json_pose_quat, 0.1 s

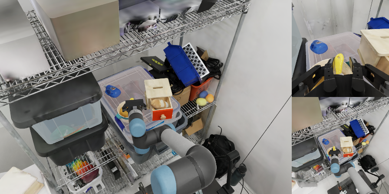R 666 11 338, 85 -33 -41, -37 -93 0, 38. Camera -99 352 1318, 58 -32 -74, -48 -88 1
{"arm": {"position": [0.666, 0.011, 0.338], "rotation": [0.100, 0.825, -0.157, 0.534], "gripper": 0.038}}

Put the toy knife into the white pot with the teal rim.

{"arm": {"position": [0.633, 0.016, 0.379], "rotation": [0.095, 0.839, -0.153, 0.513]}}
